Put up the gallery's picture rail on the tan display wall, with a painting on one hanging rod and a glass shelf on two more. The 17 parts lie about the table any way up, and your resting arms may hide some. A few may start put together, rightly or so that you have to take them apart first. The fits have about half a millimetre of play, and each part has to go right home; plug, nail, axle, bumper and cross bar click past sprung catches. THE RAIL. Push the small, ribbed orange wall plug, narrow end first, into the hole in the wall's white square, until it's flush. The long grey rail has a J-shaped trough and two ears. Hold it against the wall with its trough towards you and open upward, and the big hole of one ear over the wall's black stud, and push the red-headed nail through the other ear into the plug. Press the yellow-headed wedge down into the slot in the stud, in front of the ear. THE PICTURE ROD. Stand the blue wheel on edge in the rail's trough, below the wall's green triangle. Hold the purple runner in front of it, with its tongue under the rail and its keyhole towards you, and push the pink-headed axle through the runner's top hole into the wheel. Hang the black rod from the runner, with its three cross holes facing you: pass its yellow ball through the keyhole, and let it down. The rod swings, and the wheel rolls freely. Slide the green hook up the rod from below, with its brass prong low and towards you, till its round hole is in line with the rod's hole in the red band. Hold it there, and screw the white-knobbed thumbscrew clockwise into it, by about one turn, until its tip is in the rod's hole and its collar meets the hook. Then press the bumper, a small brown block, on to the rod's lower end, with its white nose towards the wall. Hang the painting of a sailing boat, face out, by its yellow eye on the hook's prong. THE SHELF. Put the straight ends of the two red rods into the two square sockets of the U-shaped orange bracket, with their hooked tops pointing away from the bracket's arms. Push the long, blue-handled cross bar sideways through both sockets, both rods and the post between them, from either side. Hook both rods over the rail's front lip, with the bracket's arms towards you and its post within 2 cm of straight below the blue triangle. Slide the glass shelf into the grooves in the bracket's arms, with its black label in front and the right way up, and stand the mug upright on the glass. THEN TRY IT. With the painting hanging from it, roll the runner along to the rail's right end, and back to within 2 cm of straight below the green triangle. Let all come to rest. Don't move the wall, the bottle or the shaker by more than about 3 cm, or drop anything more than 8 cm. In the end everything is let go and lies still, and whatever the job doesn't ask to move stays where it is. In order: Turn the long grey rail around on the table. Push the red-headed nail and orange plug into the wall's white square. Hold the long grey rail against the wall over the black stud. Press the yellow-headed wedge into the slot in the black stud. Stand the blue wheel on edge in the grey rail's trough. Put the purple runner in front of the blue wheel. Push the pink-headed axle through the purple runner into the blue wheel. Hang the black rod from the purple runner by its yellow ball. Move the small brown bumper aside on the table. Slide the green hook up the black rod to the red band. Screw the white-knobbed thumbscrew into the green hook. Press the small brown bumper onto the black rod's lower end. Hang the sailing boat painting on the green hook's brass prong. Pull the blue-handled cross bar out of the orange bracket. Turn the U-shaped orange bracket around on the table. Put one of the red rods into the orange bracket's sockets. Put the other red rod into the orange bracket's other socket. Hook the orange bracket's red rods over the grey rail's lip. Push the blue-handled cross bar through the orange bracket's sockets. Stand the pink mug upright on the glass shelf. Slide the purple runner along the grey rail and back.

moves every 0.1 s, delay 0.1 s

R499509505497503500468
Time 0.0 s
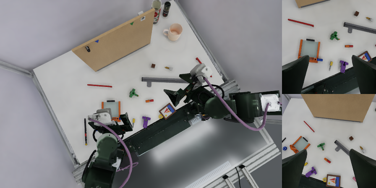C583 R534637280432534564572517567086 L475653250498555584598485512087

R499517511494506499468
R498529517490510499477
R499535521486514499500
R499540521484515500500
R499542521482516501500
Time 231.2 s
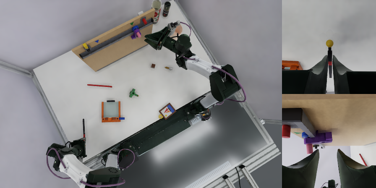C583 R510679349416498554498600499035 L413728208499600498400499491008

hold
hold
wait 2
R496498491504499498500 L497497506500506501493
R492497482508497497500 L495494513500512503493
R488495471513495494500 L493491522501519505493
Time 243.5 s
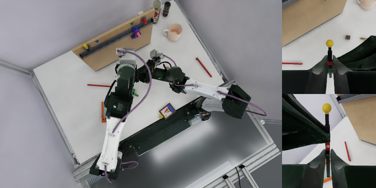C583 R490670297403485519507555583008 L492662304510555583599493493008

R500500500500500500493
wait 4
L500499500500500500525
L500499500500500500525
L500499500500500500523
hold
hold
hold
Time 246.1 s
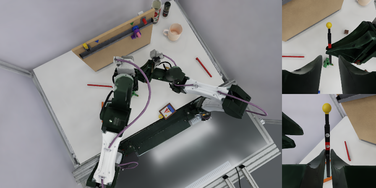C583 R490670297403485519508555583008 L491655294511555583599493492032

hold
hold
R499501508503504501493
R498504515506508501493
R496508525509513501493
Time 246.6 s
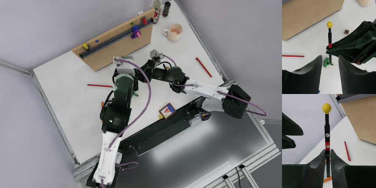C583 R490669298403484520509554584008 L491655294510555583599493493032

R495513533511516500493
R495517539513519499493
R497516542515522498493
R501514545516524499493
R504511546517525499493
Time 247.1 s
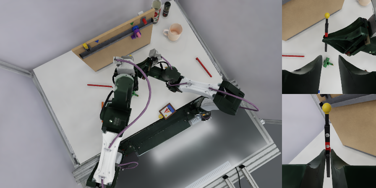C583 R488677309409483537527542587008 L491655294510555583599493493032

R507512545516525498493
R509512545516526498493
R513513544516526497493
R515514543515526496493
R519516541514526495493
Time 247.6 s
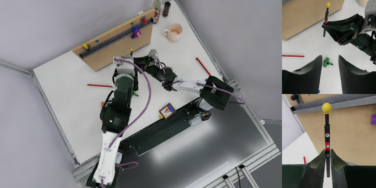C583 R489683322419479555550526583008 L491655294510555583599493493032

R521516539513527495493
R525517537512527494493
R527518536511527493493
R522512526509520495493
R520510525508518496493
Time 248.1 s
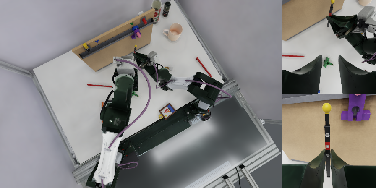C583 R495690334436476573573511567008 L491655294510555583599493493032

R518509524506516496493
R516509523505514496493
R514511522503512496493
R512511520503510496493
R509510518502508496493
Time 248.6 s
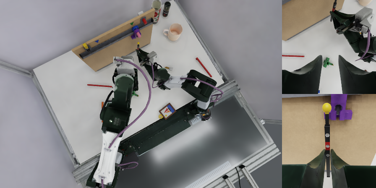C583 R499693341448473581584503555008 L491655294510555583599493493032

R507510515501507496493
R505509514501505497493
R503508514500504498493
R502509515500503497493
R502510513499502497493
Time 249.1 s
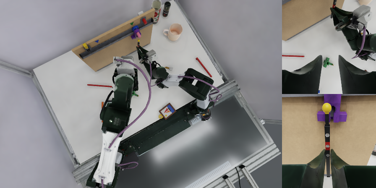C583 R499692345452471583586502550008 L491655294510555583599493493032

R502510510499501497493
R503513507499501496493
R503514506498501496493
R502514506498501496493
R503513506498501496493
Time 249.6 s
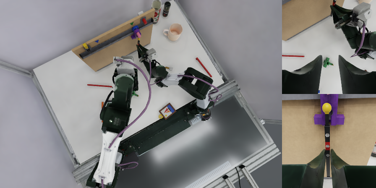C583 R499692346454471584587502549008 L491655294510555583599493493032

R502513505498501496493
R501510503499500497493
R500507501
R499504499
R499502499
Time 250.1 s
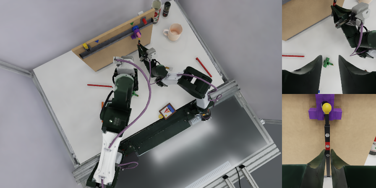C583 R500695348454473585588501548008 L491655294510555583599493493032

R499501499
hold
hold
hold
hold
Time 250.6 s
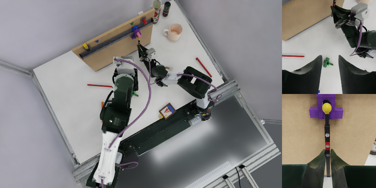C583 R500695347453473584587500549008 L491655294510555583599493493032

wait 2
R499500501500500501493
R497500503500500502493
R495500505500501503493
R493500507500501505493
R494497505500500505493
R497494504501500505493
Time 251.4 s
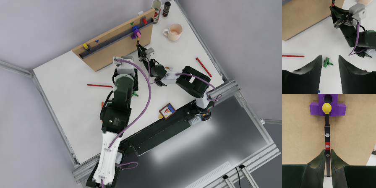C583 R498697349453474584587500549008 L491655294510555583599493493032

R499492502501500505493
R499491502501500505493
R499491501501500505493
R498491500501500505493
R498492500501500505493
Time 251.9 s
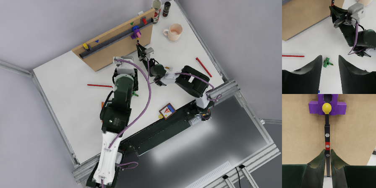C583 R498697349453474584588500548008 L491655294510555583599493493032

R499493500501500504493
R500496500500500503493
R501498500
hold
hold
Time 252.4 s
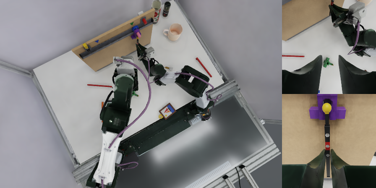C583 R498695349454472584587503549008 L491655294510555583599493493032

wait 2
R501499501
R501499502
R501499502
R501499503
R501499504
R500499504
R499499504
R498500504
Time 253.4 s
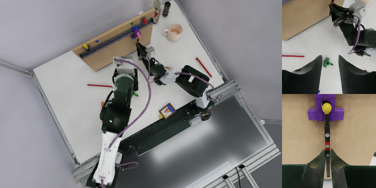C583 R498695350454471584587503548008 L491655294510555583599493493032

R497501505
R497503506
R496504507
R495505507
R495504508
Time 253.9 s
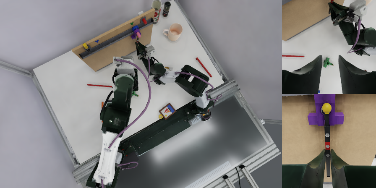C583 R497694351455469584587504548008 L491655294510555583599493493032

R495504509
R496504509
R496503510
R496503509499500497493
R497503508499500497493
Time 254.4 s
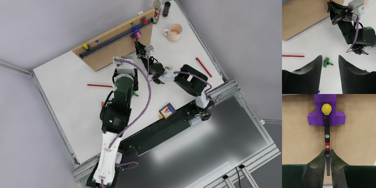C583 R496694352455469584588505548008 L491655294510555583599493493032

R497503507499500497493
R497502506499500497493
R497503506499500497493
R498502506499500497493
R498503505499499497493
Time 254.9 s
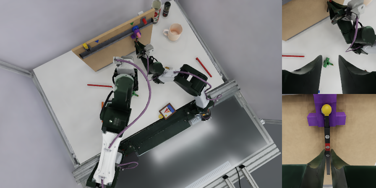C583 R496694352456469584588505548008 L491655294510555583599493493032

R498503504
R499503502
R499503502
R499503502
R499503502
R499502502
R499502502
R499503502
R499503502
R499503502
R499503502
R499503502499499497493
R500503501498499497493
R500503500497499496493
R500504499496499495493
R500504498496499495493
R501505498495499494493
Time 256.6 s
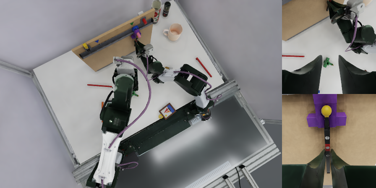C583 R496694353456470585588505548008 L491655294510555583599493493032

R501505498495499494493
R501505498495499494493
R501504499496499494493
R501504501497499495493
R500503502497499495493
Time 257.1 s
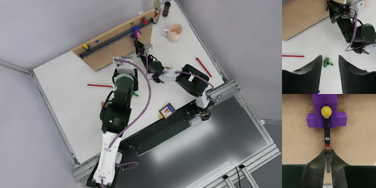C583 R496694353455474585588504547008 L491655294510555583599493493032

R500503502498499495493
R499503503498499495493
R499503504498499496493
R499503504498499496493
R499502504498499496493
R499502504498499496493
R499502504498499496493
R499502504498499496493
R499502504498499496493
R499502504498499496493
R499502504498499496493
R499502503498499496493
R499502504498499496493
R499502504498499496493
R499502504498499496493
R499502504498499496493
R500503503497499495493
R500503502497499495493
R501503500496499494493
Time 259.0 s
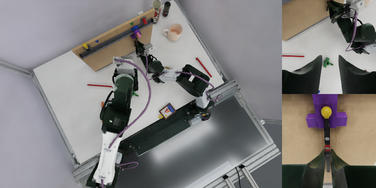C583 R496694353455475586588504547008 L491655294510555583599493493032

R501504498495499494493
R502504497495499493493
R503504495495499493493
R504504494495499493493
R505504492495499494493
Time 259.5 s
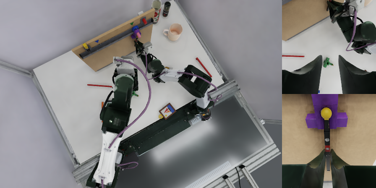C583 R496694353454480587588503547008 L491655294510555583599493493032

R506504491495499495493
R507505490495499495493
R507505489496499495493
R508505488496499496493
R508505487496499496493
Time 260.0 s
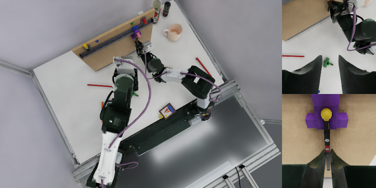C583 R497695353453485587588501547008 L491655294510555583599493493032

R508505487496499497493
R507501488497499498493
R506499489
R506499489
R505499489
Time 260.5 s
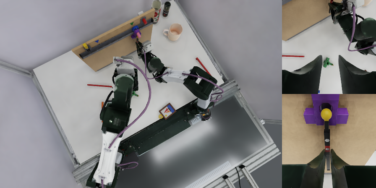C583 R497696352453489588588499547008 L491655294510555583599493493032

R505499489
R504496491
R502495494
R500497496
R499500497
